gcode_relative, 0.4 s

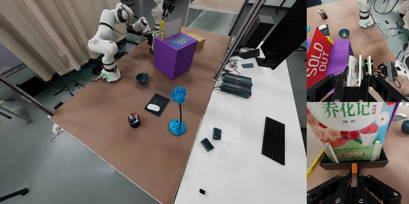R 142 122 102, 65 -29 -70, -40 -91 0, 15. L 301 62 481, -19 -44 -88, -94 35 2, 41. Camera 856 -1144 861, -29 51 -81, 87 49 -1

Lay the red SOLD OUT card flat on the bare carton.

T1 G91 G1 X59.0 Y-22.8 Z0.9 A0.0 B0.2 C0.2 S0.0
T2 G91 G1 X79.2 Y-38.0 Z31.0 A-9.4 B1.5 C-0.2 S40.0
